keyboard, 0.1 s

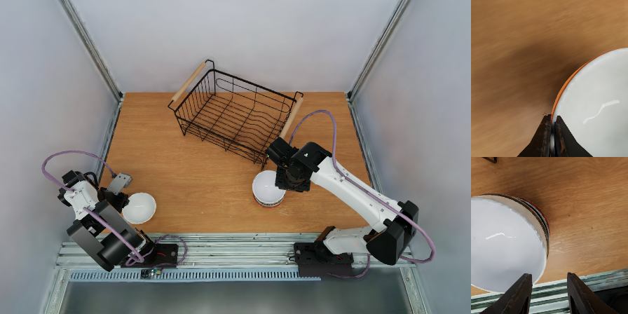R 179 779 350, 6 98 21, 98 -2 -18, 28. L -395 890 329, 23 93 27, 93 -13 -35, 4. Camera 962, 0 86 50, 100 0 0

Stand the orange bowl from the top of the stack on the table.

R> x1 L> f3 x4
